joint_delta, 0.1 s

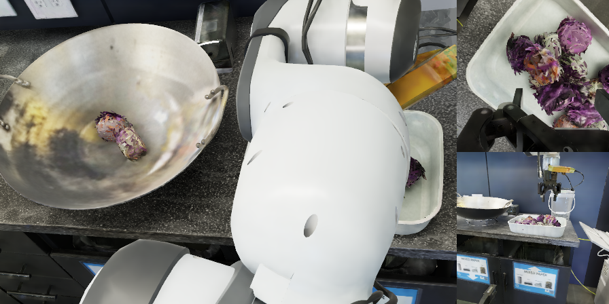R joints -36 40 31 -78 -22 116 -42, 717 -175 190, 4 -2 -100, -63 78 -4, 79. Camera 158 -196 873, 56 29 -78, 20 -96 -21

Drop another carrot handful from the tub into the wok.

R501538497525489511471499
